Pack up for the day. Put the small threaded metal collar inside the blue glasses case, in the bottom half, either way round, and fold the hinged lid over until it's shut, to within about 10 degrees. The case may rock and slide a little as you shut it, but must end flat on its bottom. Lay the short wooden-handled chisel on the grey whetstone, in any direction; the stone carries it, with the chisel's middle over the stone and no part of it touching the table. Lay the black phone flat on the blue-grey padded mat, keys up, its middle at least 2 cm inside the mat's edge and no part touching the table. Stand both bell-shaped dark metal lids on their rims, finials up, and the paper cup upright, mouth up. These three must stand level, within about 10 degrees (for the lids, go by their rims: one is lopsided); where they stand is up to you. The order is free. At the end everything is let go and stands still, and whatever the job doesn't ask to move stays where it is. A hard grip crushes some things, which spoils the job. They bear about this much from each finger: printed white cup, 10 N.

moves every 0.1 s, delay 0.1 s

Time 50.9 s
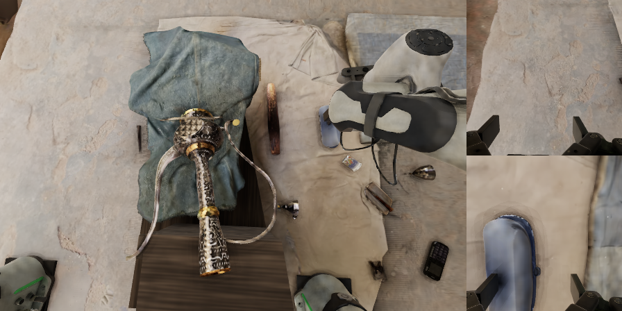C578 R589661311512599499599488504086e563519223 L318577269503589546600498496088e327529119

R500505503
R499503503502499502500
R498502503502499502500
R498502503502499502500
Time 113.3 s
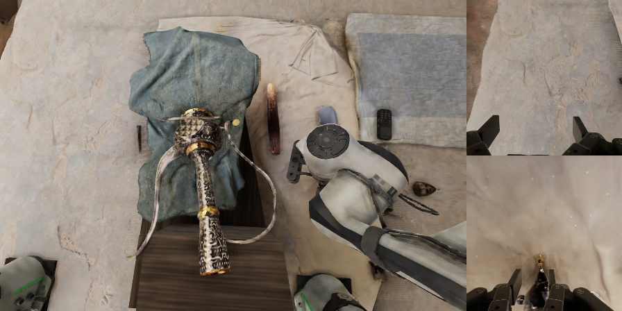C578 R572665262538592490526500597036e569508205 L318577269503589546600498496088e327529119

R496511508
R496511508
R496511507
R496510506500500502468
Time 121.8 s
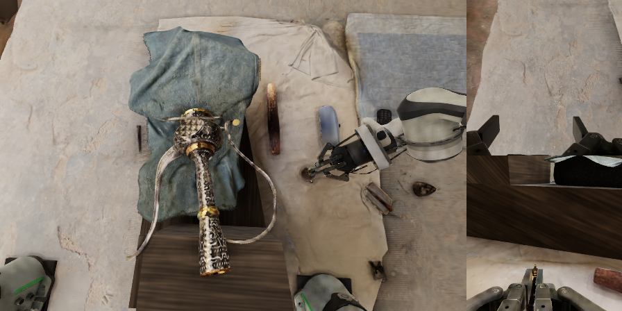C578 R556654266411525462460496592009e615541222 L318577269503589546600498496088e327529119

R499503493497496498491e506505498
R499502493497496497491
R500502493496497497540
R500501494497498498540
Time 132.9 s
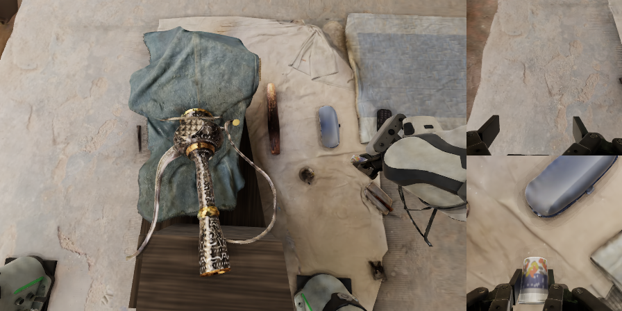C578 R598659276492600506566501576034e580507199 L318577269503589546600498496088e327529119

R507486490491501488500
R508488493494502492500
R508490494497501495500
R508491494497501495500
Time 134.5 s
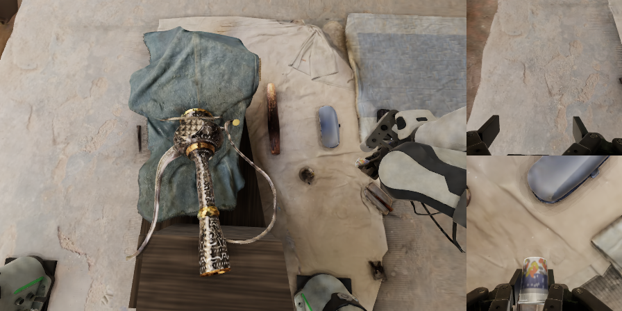C578 R600655273503600498566500575034e576505196 L318577269503589546600498496088e327529119

hold
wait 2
R497498496496502497500
R494495490492504494500
R489491482486507490500
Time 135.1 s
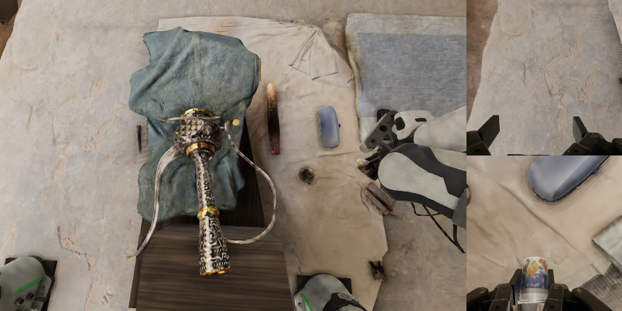C578 R600655270506600493568501573034e575505196 L318577269503589546600498496088e327529119

R486485480483509487500
R485481480481510485500
R486480481481510484500
R486486480481510483500
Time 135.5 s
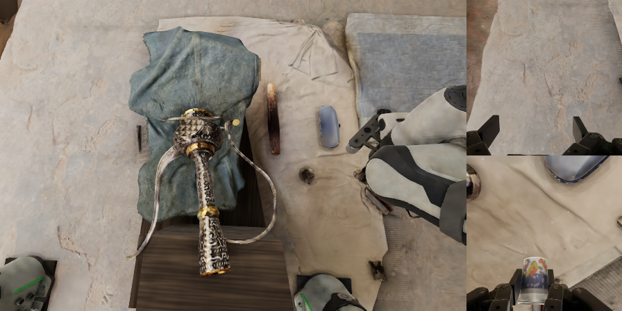C578 R596653263517595475575504567034e573505197 L318577269503589546600498496088e327529119

R487492480480510484500
R485501480480510485500
R484510482479510486500
R483518484479510486500
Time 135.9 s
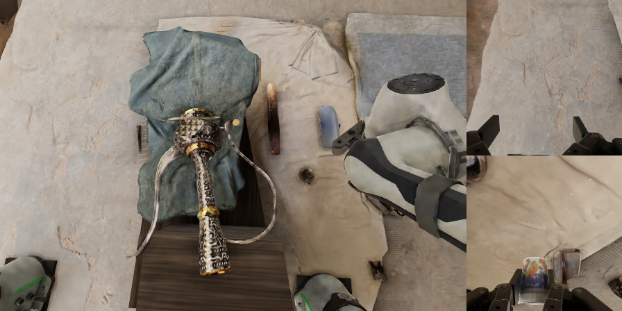C578 R593649253531584455581501558034e572507201 L318577269503589546600498496088e327529119

R483522485478511486500
R484527490482509489500
R487528495485507492500
R491526498489505495500
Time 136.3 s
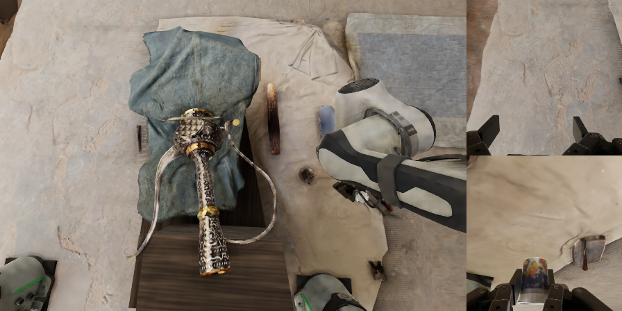C578 R588656247537569438587499550034e575514215 L318577269503589546600498496088e327529119

R495522501492504497500
R497518504495502499500
R498514505497501499500
R498511506
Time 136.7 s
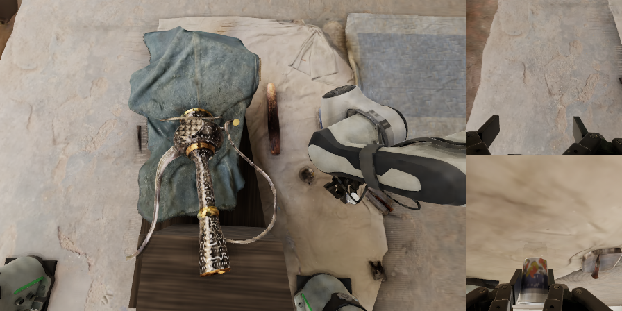C578 R588661246536566434588499548034e577518221 L318577269503589546600498496088e327529119

R498509505
R497510505
R497512505
R497512505
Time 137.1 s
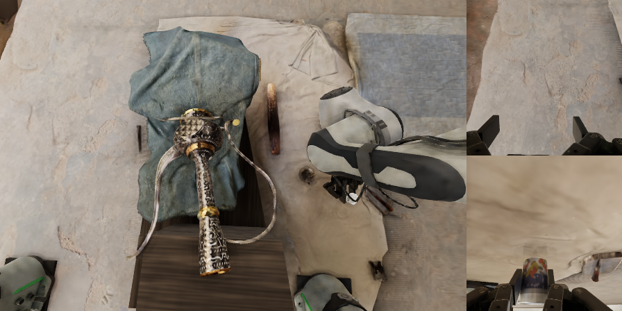C578 R588662246537565434588499548034e577520223 L318577269503589546600498496088e327529119

R497511506
R497509506
R496508506
R496507506
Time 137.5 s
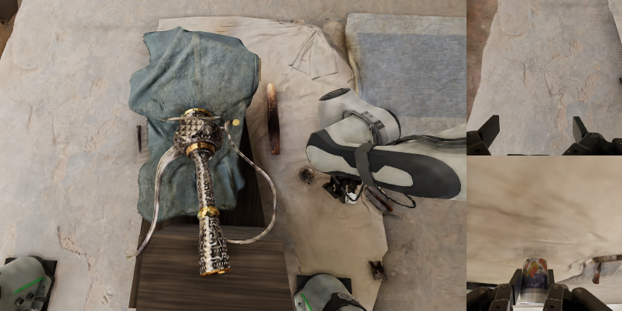C578 R588663246537565434588499548034e578521224 L318577269503589546600498496088e327529119

R496506506499501501522
R497506505499501501522
R498505503499501501521
R498502500499501501507
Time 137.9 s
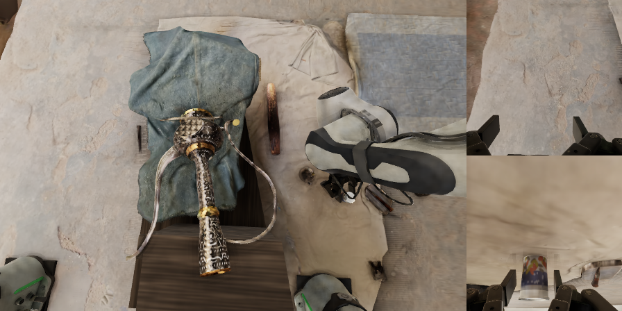C578 R587665248537565433588499548056e578522225 L318577269503589546600498496088e327529119

hold
R499498499
R499496499
R499496498
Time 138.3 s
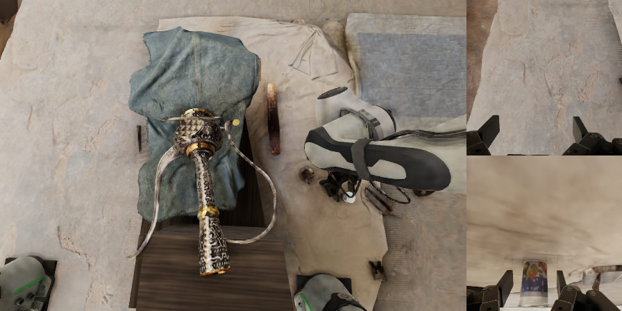C578 R587665248536565433588500547056e578523226 L318577269503589546600498496088e327529119

R499496498
R499497498
R499497499
R499497499
R499497499
R499497499
R499497499
R499498499
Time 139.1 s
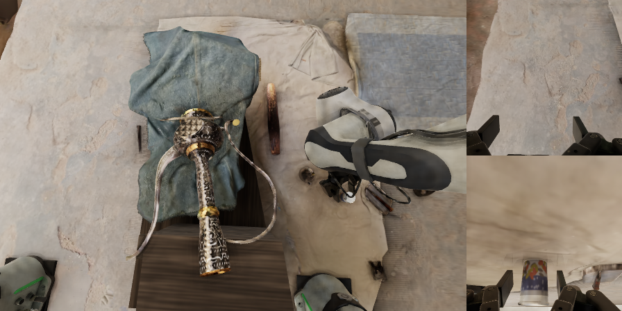C578 R587665248536564433588500547056e578523226 L318577269503589546600498496088e327529119

R499498499
hold
hold
hold
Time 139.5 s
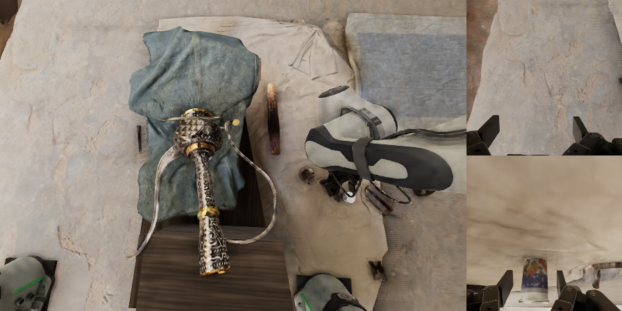C578 R587665248536565433588500547056e578523226 L318577269503589546600498496088e327529119

hold
hold
hold
hold
hold
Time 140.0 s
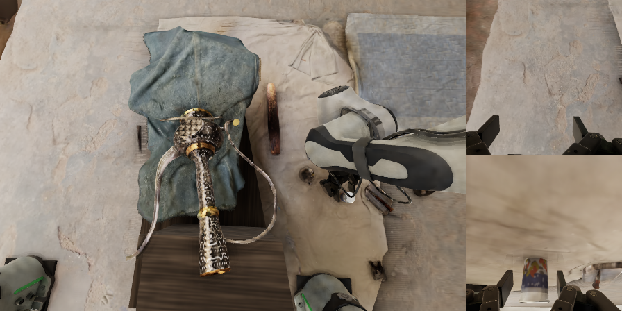C578 R587665248536565433588500547056e578522226 L318577269503589546600498496088e327529119

hold
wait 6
R496490507
R493479515
R489462523
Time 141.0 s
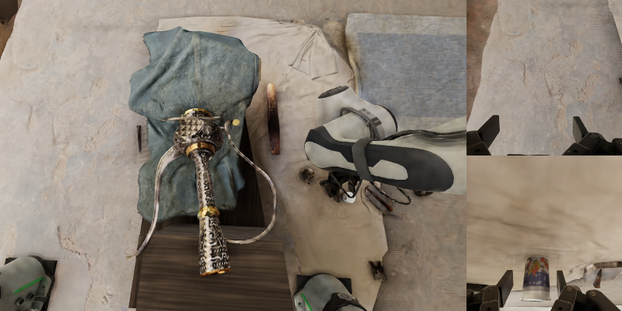C578 R586663248536565433588500547056e577521224 L318577269503589546600498496088e327529119

R487448530
R490439527
R493435520
R497441512
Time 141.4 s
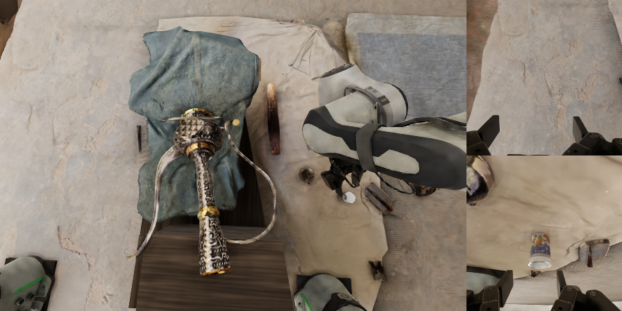C578 R583647254536565433588500547056e574516219 L318577269503589546600498496088e327529119

R500448507
R501467505
R501483504
R501496504
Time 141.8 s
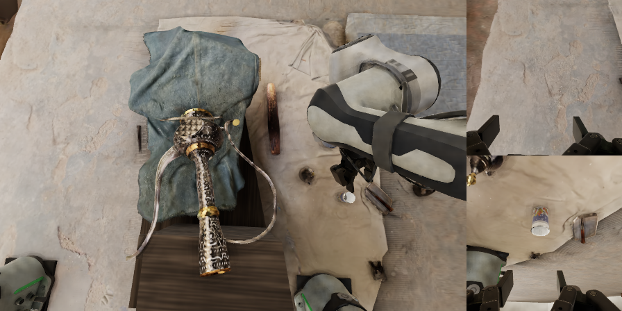C578 R582634255537566434588499548056e571511212 L318577269503589546600498496088e327529119

R501502503
R501503503
R501503503
R501503503
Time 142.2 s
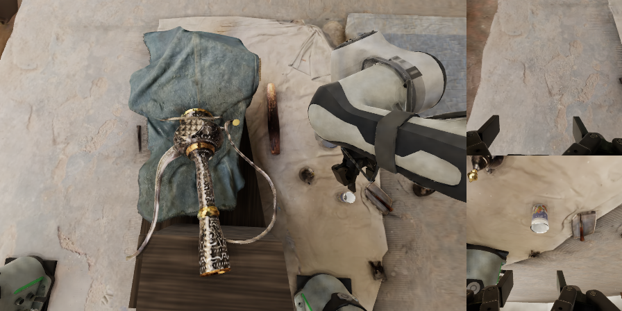C578 R582633255537565434588499548056e571511211 L318577269503589546600498496088e327529119

R501503503
R501503504
R501502505
R501501504
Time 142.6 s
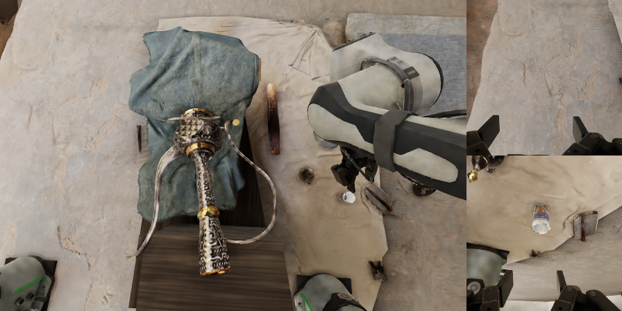C578 R582634255536565433588500548056e571512212 L318577269503589546600498496088e327529119

R501500503
hold
hold
hold
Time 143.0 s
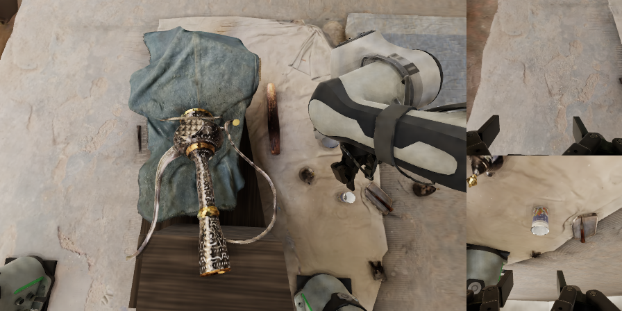C578 R582634256535565432588501547056e572512213 L318577269503589546600498496088e327529119

hold
hold
hold
hold
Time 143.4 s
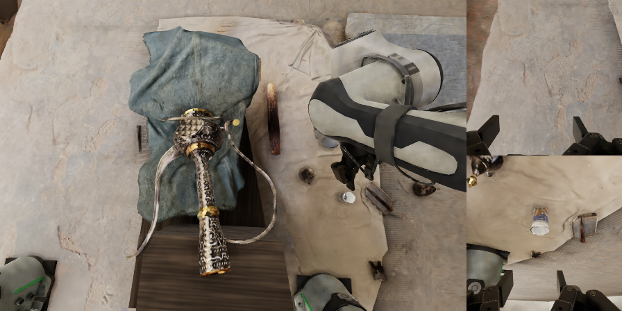C578 R582634256535565432588501547056e572512213 L318577269503589546600498496088e327529119

hold
hold
hold
hold
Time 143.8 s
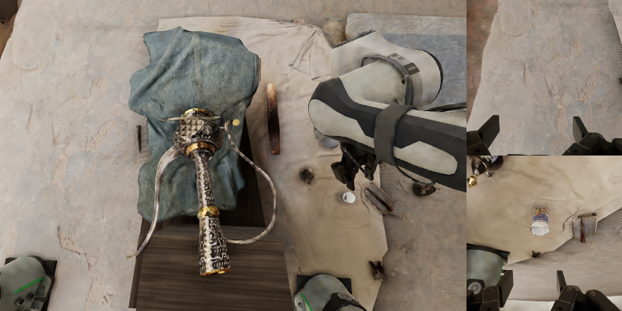C578 R582634256535565432588501547056e572512213 L318577269503589546600498496088e327529119

hold
hold
hold
hold
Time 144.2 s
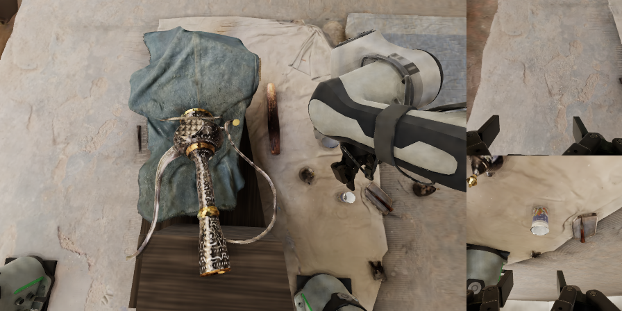C578 R582634256535565432588501547056e572512213 L318577269503589546600498496088e327529119

done
